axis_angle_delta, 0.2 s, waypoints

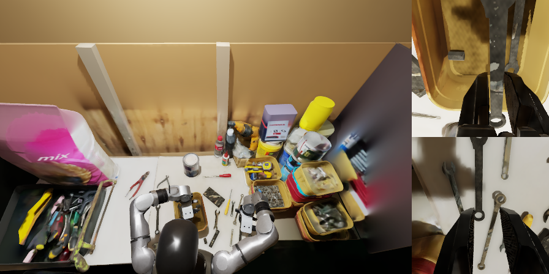R 204 -263 119, -18 2 -98, 17 99 -1, 22. L 267 28 122, 0 -2 -100, -26 96 -2, 13. Camera -50 -61 1051, 66 0 -75, 3 -100 2

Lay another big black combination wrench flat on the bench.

right position: 0.0 -0.1 0.0; rotation: 0.65 0.16 -0.74 0.2; gripper: 2.1
left position: 0.4 4.2 -0.1; rotation: 0.90 0.10 0.42 1.3; gripper: 0.1
